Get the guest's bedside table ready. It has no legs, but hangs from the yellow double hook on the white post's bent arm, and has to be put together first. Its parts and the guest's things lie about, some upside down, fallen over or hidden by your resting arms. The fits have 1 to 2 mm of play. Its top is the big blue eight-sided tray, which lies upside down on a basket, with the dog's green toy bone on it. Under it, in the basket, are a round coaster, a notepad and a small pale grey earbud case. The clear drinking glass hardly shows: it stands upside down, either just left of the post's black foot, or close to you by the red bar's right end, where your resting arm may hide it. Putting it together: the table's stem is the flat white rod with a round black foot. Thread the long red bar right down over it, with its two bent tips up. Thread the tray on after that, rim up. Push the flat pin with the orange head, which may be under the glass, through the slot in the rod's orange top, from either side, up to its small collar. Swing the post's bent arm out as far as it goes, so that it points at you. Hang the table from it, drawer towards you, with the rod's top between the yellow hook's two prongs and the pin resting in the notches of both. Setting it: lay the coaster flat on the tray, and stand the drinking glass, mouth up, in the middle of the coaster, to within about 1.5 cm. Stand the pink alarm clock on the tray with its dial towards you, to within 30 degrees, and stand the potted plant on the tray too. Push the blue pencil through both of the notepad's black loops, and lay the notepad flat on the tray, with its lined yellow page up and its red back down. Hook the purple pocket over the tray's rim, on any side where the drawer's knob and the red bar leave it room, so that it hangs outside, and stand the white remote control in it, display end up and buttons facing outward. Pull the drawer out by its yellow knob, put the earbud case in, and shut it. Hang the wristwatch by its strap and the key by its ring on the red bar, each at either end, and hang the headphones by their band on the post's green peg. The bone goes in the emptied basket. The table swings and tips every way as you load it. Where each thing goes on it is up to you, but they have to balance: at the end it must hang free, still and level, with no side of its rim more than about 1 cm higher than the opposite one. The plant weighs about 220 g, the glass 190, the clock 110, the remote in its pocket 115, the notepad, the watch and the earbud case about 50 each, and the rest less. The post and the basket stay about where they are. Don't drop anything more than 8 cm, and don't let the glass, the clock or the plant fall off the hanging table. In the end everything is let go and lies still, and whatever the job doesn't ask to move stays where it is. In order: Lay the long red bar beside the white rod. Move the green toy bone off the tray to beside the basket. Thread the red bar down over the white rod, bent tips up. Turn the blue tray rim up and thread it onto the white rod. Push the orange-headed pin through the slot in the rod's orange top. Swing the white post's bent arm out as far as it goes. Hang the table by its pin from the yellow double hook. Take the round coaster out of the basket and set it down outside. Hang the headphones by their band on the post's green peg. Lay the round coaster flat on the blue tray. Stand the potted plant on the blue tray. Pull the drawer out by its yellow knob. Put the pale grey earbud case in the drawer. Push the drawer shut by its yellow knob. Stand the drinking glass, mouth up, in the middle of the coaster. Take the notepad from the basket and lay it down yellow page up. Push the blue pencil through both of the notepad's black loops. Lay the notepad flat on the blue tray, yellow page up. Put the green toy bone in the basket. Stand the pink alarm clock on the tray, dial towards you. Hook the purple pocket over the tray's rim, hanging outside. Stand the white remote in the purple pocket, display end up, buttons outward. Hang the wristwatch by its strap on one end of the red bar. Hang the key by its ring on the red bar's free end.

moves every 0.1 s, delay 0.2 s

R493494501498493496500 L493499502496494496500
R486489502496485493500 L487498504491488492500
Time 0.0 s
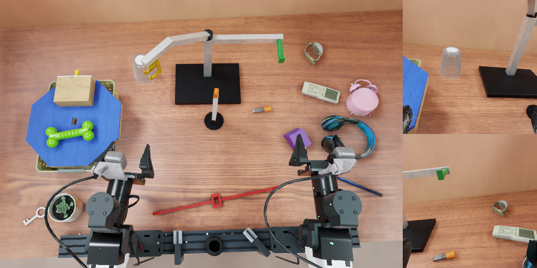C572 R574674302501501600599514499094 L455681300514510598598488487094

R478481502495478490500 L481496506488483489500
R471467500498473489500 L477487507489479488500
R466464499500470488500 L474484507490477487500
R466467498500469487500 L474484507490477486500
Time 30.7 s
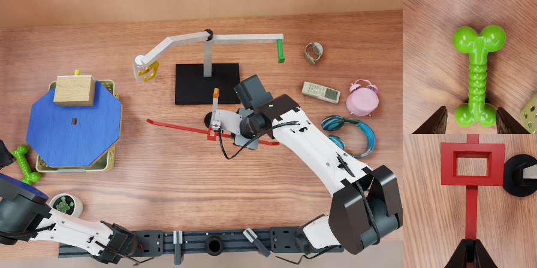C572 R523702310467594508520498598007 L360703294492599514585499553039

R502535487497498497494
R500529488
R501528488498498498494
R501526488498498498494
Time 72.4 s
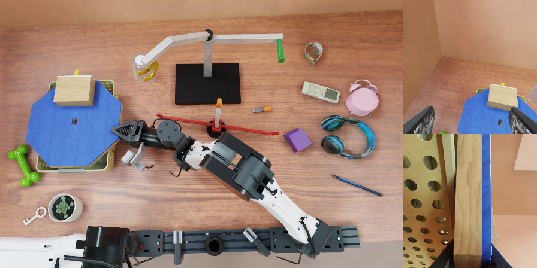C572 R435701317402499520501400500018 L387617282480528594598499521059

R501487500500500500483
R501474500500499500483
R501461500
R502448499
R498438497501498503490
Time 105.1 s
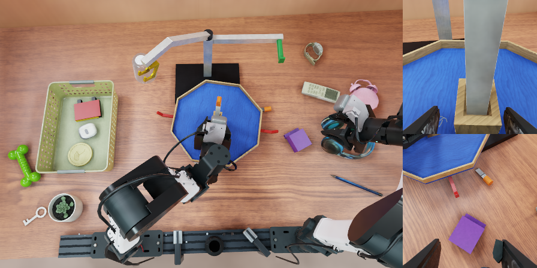C572 R581680312439571535551501586048 L511703326515529595599503483051

R493515528501483492500 L505464505508500498500
R493515524501484493500 L504465505507500498500
R492519524500483492500 L504461506509500498500
R492519528500482491500 L504460507509499498500
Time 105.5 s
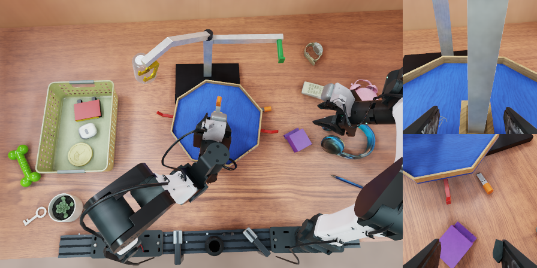C572 R578685321437574524536500593048 L512695326517523596598501482051

R493516524500484492500 L503465506508499498500
R492519522499483493500 L503471505507499498500
R492519525499481492500 L503480504505499498500
R493517523500483493500 L503484504504499498500
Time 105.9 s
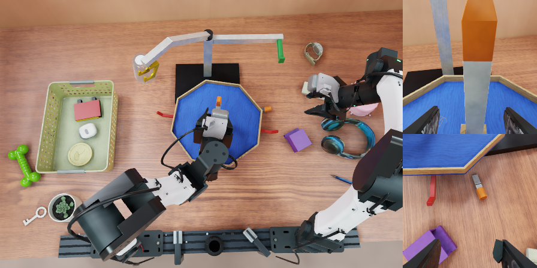C572 R575690330438577514520499598048 L512688326517518597598502482051

R489523520500483493500 L503485504504499497500
R489524518500484493500 L503485504503499497500
R488525518500485493500 L503486504503499497500
R491520511499489494500 L502488503503499497500
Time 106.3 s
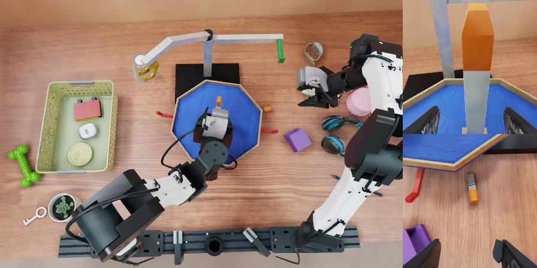C572 R572696339440580504503497600048 L512687327517517597598503482051

R492518503499493496500 L501492502
R493516500499496497500 L500495501
R492517498499497498500 L500497501
R492519496498498498500 L500498500
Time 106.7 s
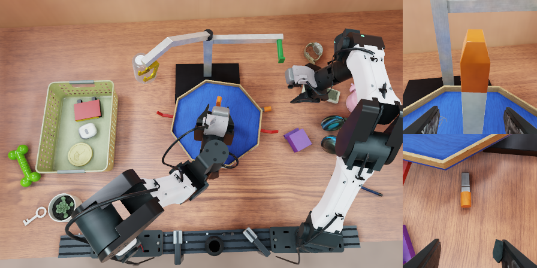C572 R569700342443582499495497600048 L513685328516515597599502483051

R492520492496498498500
R493519492496499498500
R493518493496499498500
R494518492495500499500
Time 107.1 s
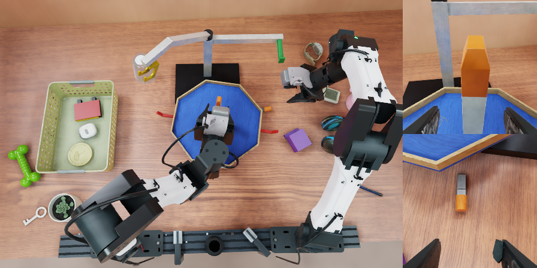C572 R566703343443582500493495600048 L513684328517514598599501483051

R494517492495500499500
R495516492495500499500
R496514492495500499500
R497513492495500499500
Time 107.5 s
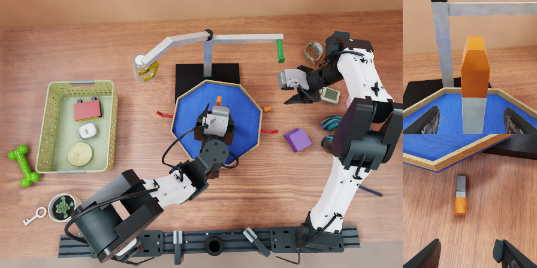C572 R565705343443582500492495600048 L513684328517514598599501483051

R498512493495500499500
R498512493495500499500
R498510494496500499500
R499506496
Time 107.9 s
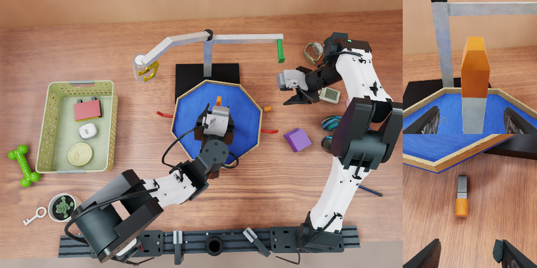C572 R565707342443582498492497600048 L513684328517514598599501483051

R500502498
hold
hold
hold
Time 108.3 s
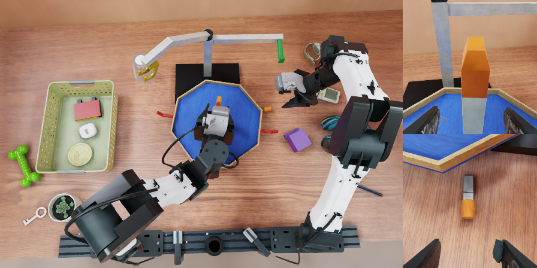C572 R564708341444583496492500600048 L513684328517514598599501483051

hold
R493510499
R487520498500498499500
R486516495
R487515496
R490516497
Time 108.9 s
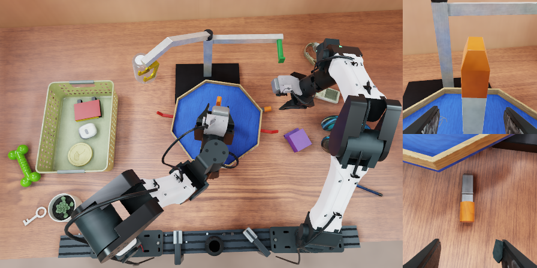C572 R561713341445583495490499600048 L513684328517514598599501483051

R490516497
R491513496
R492511497
R494509498
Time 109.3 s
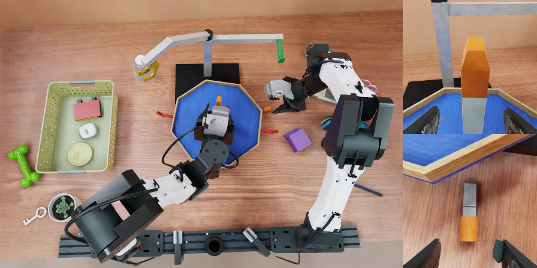C572 R558717340445584496490499599048 L513684328517514598599501483051

R495508498
R495508498
R494508498
R494509499
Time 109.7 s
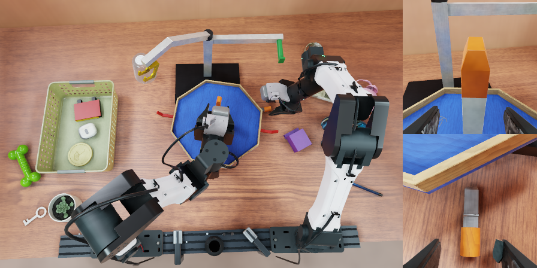C572 R556720340445584495490499600048 L513684328517514598599501483051

R495507499
R497504499
R499502499
hold
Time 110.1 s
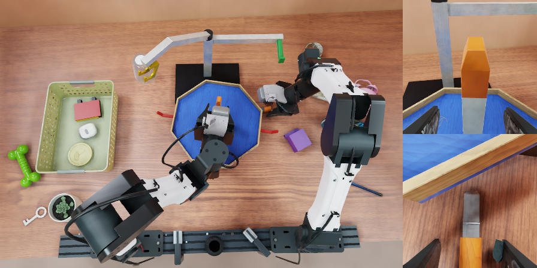C572 R555722340445584495490499600048 L513684328517514598599501483051

hold
R499500500500499501460 L500500500499500500460
R499500499500499501460 L500500500499500500460
R500500500500499501475 L501500500500500500469
